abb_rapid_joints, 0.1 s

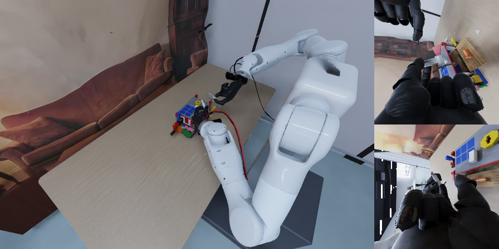R joints -23 -18 -1 -122 -125 -5 -36, 368 -58 265, 62 30 -73, 34 -94 -10, 34, tips 5 -128 190, 5 -169 193, -6 -136 119, 4 -135 105, 26 -135 103. L joints 98 -49 -62 -125 -34 25 13, 386 23 251, 31 -89 34, 73 -1 -68, 11, tips 22 141 186, 22 164 183, -2 143 106, 14 142 90, 40 133 86. Camera 75 610 843, 39 -54 -75, -81 -59 0
T_ROB_R: MoveAbsJ [-22.9,-18.2,-0.6,-122.1,-124.6,-4.6,-36.2], vmax, fine, tool0;
T_ROB_R: g_MoveTo 33.8;
T_ROB_R: Set_thumb [4.9,-127.8,190.5];
T_ROB_R: Set_index [4.6,-169.3,193.4];
T_ROB_R: Set_middle [-5.7,-135.9,118.9];
T_ROB_R: Set_ring [4.1,-134.5,105.0];
T_ROB_R: Set_little [25.6,-135.4,102.9];
T_ROB_L: MoveAbsJ [97.8,-48.7,-61.9,-125.2,-34.0,24.6,13.3], vmax, fine, tool0;
T_ROB_L: g_MoveTo 11.3;
T_ROB_L: Set_thumb [22.3,141.5,186.5];
T_ROB_L: Set_index [21.9,163.9,182.8];
T_ROB_L: Set_middle [-1.5,142.6,105.8];
T_ROB_L: Set_ring [14.1,142.3,89.9];
T_ROB_L: Set_little [39.5,133.2,86.1];

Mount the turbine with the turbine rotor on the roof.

T_ROB_R: MoveAbsJ [-20.8,-20.4,0.0,-116.5,-123.0,-8.1,-42.4], vmax, fine, tool0;
T_ROB_R: g_MoveTo 36.5;
T_ROB_R: Set_thumb [5.1,-127.9,190.4];
T_ROB_R: Set_index [4.7,-169.1,193.3];
T_ROB_L: MoveAbsJ [96.3,-48.7,-59.7,-126.3,-29.7,26.9,15.9], vmax, fine, tool0;
T_ROB_L: g_MoveTo 0.0;
T_ROB_L: Set_thumb [22.2,141.5,186.5];
T_ROB_L: Set_index [21.8,164.1,183.0];
T_ROB_L: Set_little [39.4,133.3,85.9];
